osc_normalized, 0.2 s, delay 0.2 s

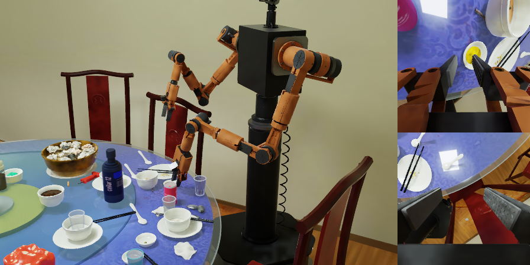R 377 -395 203, 26 2 -96, 3 -100 -1, 72. L 452 33 49, 9 -41 -91, 21 -88 42, 29. Camera 932 1685 909, -31 -88 -34, -94 34 0

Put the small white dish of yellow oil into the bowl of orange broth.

[0.000, 0.000, 0.000, 0.000, 0.000, 0.000, -0.99, 0.002, -0.011, -0.042, 0.000, 0.000, 0.000, 0.44]
